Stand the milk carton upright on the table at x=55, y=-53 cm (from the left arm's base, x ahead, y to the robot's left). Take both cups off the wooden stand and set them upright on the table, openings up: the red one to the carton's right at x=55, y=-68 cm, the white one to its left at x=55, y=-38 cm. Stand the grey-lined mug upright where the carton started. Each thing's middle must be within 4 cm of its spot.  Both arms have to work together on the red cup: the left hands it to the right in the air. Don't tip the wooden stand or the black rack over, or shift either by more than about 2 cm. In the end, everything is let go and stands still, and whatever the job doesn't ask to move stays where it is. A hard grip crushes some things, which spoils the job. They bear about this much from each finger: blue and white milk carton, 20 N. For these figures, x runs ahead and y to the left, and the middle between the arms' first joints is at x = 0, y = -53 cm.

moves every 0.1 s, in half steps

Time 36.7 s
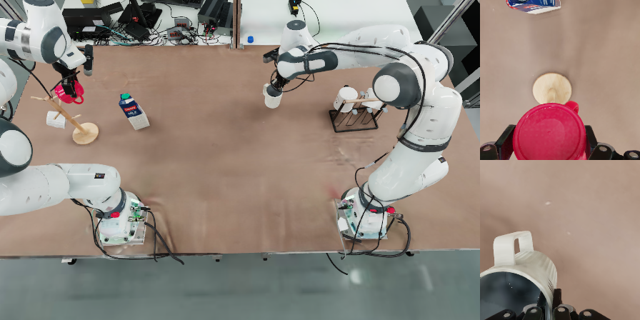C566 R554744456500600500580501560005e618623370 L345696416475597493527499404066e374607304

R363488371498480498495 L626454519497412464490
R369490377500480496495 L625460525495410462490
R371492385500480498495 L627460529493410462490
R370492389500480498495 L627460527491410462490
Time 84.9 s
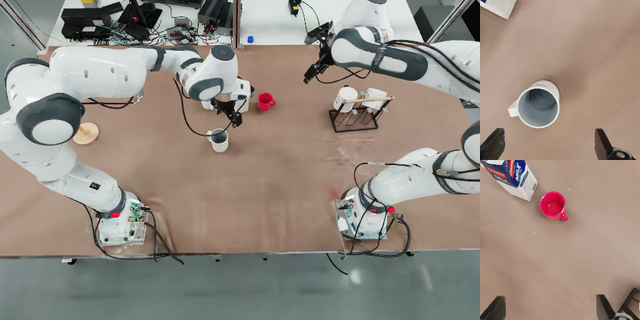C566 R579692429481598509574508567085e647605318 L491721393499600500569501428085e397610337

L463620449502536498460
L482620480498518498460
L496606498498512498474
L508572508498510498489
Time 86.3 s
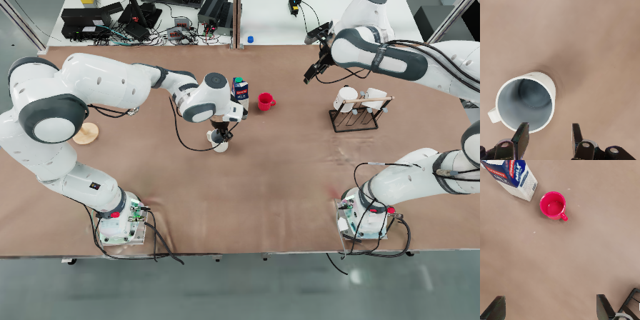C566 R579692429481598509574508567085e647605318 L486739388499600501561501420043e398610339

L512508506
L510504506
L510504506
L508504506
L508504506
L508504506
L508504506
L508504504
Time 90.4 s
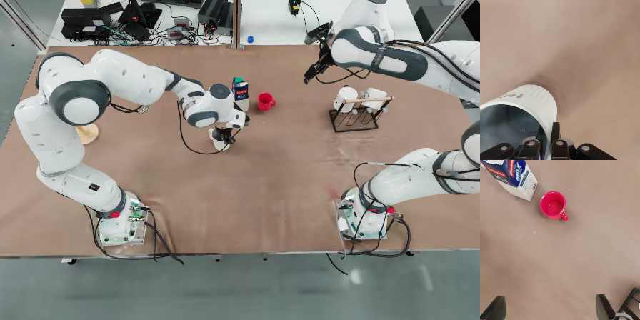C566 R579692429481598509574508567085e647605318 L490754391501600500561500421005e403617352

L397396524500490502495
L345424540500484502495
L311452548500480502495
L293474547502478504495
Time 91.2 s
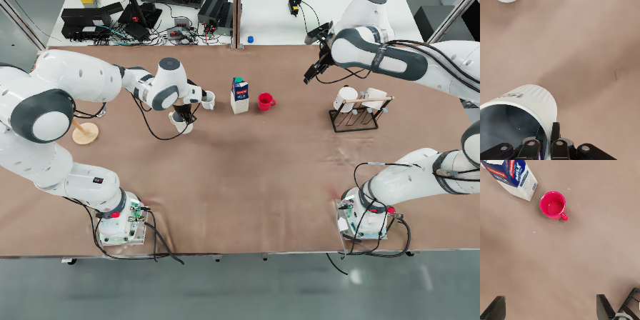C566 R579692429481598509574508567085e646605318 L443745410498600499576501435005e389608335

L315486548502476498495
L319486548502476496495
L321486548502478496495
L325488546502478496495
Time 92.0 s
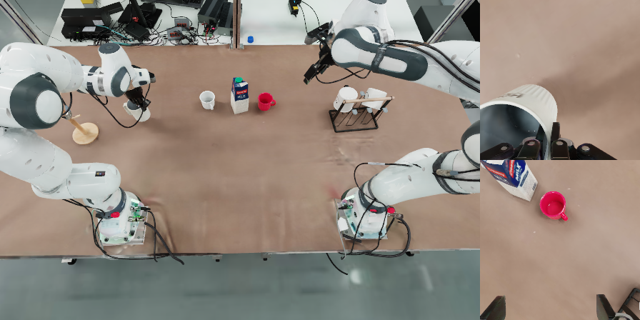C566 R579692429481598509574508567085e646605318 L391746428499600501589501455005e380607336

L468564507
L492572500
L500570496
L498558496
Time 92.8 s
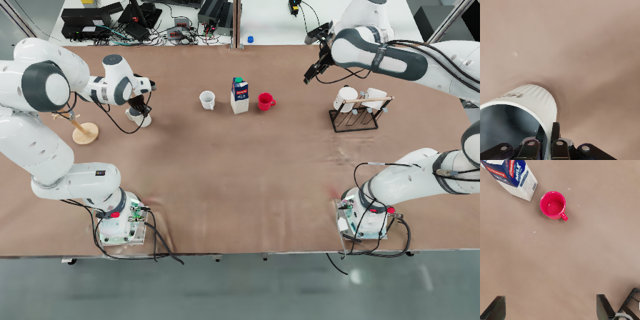C566 R579692429481598509574508567085e646605318 L390760429500600500589500454005e379611348

L492502498500498500539
L494502498500498500539
L494502498500498500527
L494502498500498500515
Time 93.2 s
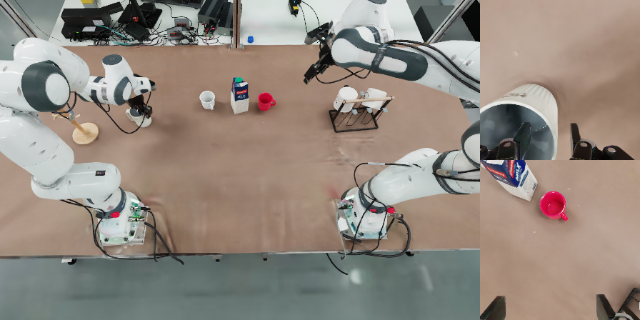C566 R579692429481598509574508567085e646605318 L390760429500600500589500454042e379611348

L494502498
L494502498
L494502498
L496502498
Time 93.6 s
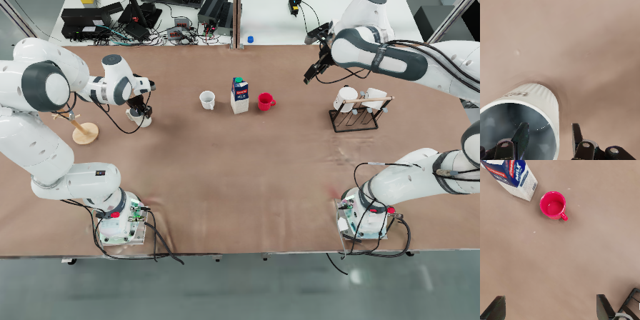C566 R579692429481598509574508567085e646605318 L389760429500600500589500455044e379611348

hold
hold
hold
hold
L500480498502500500540
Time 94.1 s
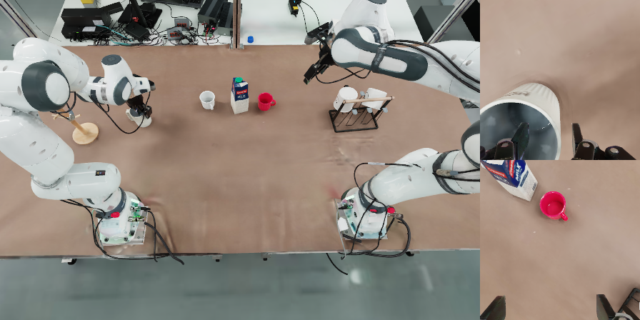C566 R579692429481598509574508567085e646605318 L389760429500600500589500455044e379611347

L500460498502500500540
L500410498500500500540
L500362496500500500529
L502352494500500500517
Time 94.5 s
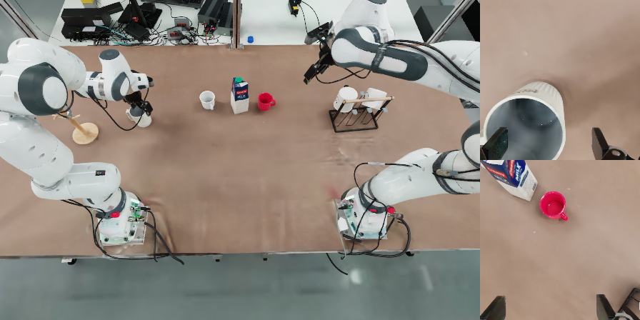C566 R579692429481598509574508567085e646605318 L388752430498600500590502456083e379609343

L506362490502502498505
L512406484
L516446480498504494500
L518476480496504494500
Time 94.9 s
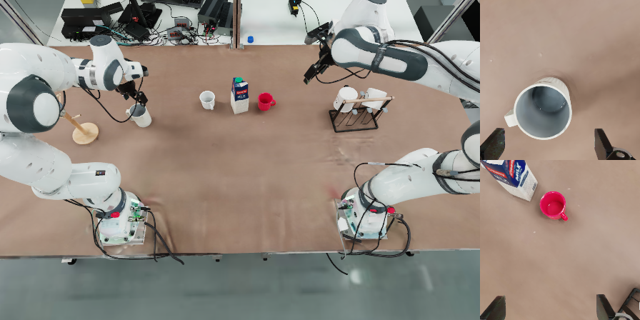C566 R579692429481598509574508567085e646605318 L386739431497600502590504456085e380606331

L520490482496504492500
L520490484496504492500
L520490484496504492500
L520490484496504494500
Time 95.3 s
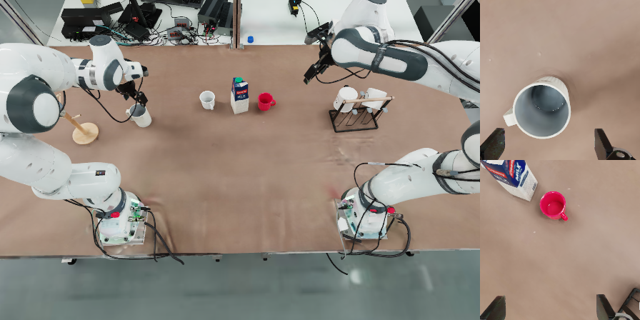C566 R579692429481598509574508567085e646605318 L386739430497600502590504456085e380606331

L520490484496504494500
L520490484496504494500
L518490486496502494500
L518490486498502494500
L518490486498502494500
L518490486498502494500
L518490486498502494500
L518490486498502494500
L516490486498504494500
L510488488
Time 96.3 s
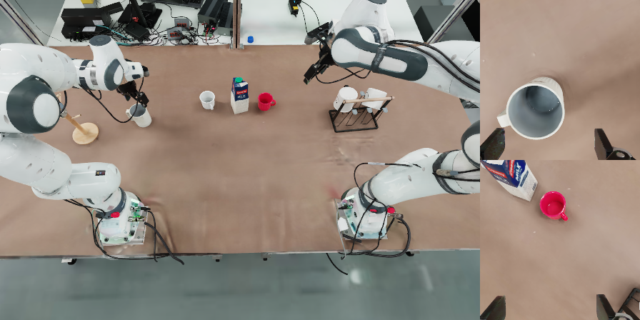C566 R579692429481598509574508567085e646605318 L388739429499600501590501456085e380606331

L506488490
L504490492
L502492492
L504492492
L504492494
L504492494
L504492494
L502492494
L502492494
L502492494
L502492494
L504492494
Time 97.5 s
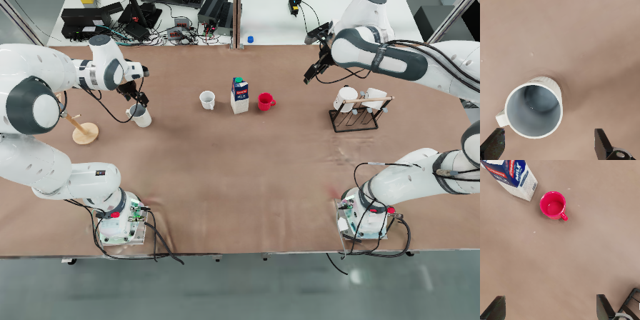C566 R579692429481598509574508567085e646605318 L388738429500600501589501455085e380606330

L502492494
L502494496
L500496496
L500498496
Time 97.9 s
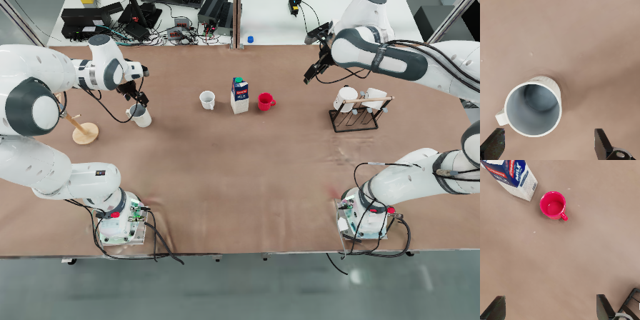C566 R579692429481598509574508567085e646605318 L389738429500600501589501455085e380606330

L500498498
hold
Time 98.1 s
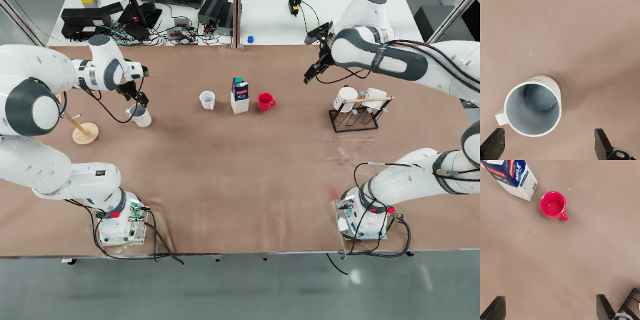C566 R579692429481598509574508567085e646605318 L389738429500600501589501455085e380606330

done
